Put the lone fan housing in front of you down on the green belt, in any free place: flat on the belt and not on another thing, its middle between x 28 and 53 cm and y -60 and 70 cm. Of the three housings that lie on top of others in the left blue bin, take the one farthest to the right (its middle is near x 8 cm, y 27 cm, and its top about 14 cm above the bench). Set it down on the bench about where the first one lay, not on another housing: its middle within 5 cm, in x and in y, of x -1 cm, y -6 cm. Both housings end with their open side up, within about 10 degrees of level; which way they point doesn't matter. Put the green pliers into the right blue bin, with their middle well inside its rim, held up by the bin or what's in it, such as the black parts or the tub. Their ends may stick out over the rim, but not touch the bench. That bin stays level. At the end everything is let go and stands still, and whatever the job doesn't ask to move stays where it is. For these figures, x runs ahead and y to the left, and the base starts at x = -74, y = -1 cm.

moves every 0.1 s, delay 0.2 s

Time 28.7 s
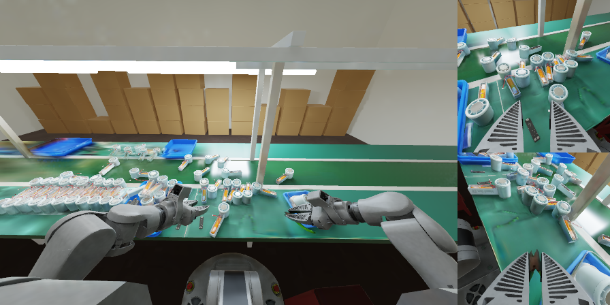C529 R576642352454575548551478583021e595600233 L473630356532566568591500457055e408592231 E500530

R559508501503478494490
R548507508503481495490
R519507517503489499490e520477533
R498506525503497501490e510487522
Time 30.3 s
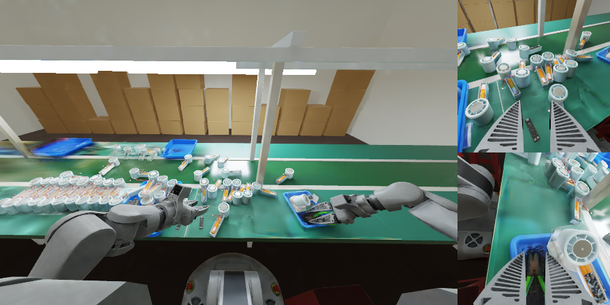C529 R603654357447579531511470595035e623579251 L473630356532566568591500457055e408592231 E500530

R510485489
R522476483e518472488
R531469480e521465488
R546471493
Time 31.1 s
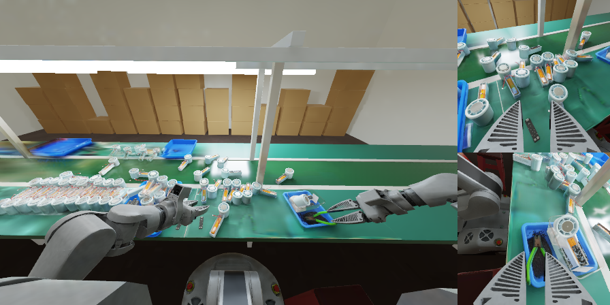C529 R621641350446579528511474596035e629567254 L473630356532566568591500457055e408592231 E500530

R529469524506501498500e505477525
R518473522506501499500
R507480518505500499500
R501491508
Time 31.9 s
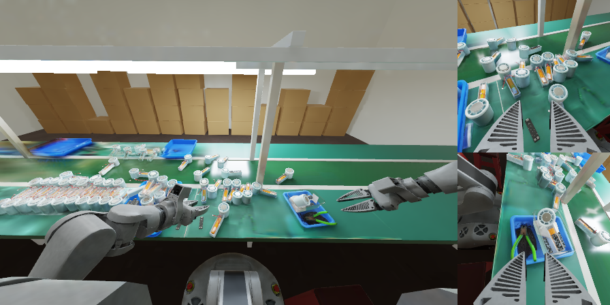C529 R633632356447579531511470595035e632558265 L473630356532566568591500457055e408592231 E500530

hold
hold
hold
hold
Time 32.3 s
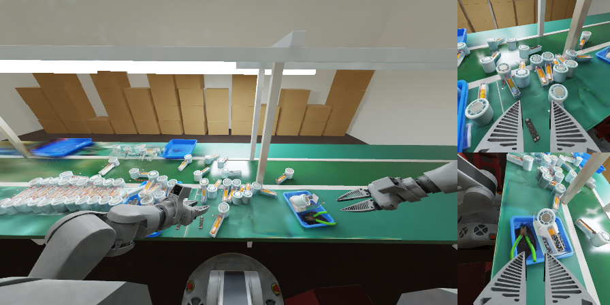C529 R633632357447579531511470595035e632558265 L473630356532566568591500457055e408592231 E500530

hold
hold
hold
hold
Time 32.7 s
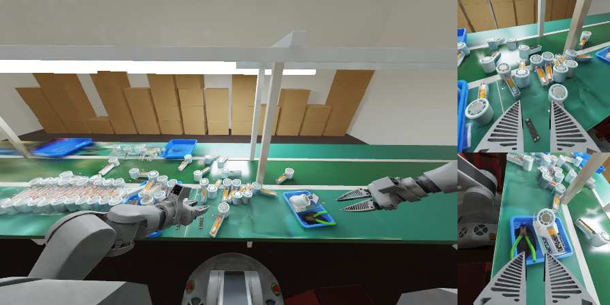C529 R633632357447579531511470595035e632558265 L473630356532566568591500457055e408592231 E500530

hold
hold
hold
hold
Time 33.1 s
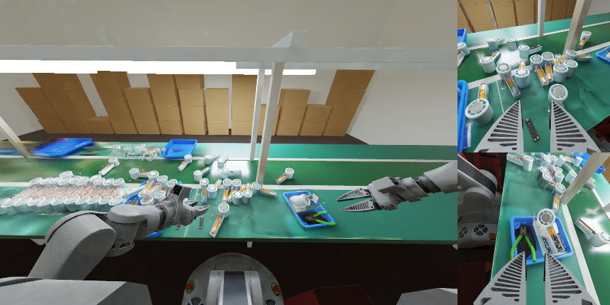C529 R633632357447579531511470595035e632558265 L473630356532566568591500457055e408592231 E500530

done
